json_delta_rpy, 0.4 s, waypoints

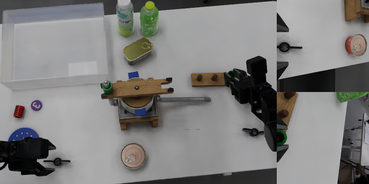R 613 -300 50, 74 27 -62, 34 -94 0, 28. L 358 266 72, 0 -51 -86, -100 0 0, 55. Camera 217 14 1034, 33 -1 -94, -3 -100 0

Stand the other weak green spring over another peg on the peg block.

{"right": {"position": {"x": -0.1, "y": -0.3, "z": 0.2}, "grip": 0.49}, "left": {"position": {"x": 0.1, "y": -0.3, "z": 0.0}, "grip": 0.53}}
